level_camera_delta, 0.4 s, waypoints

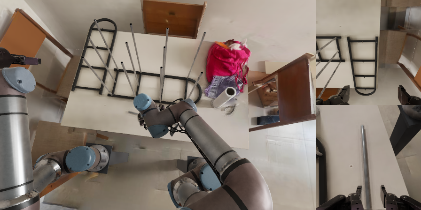R 22 957 194, 29 95 -6, -35 4 -94, 38. L -540 612 382, 8 88 48, -99 1 14, 88. Camera 1035, 0 96 29, 100 0 0

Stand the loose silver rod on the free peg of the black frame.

R466542516494489496499
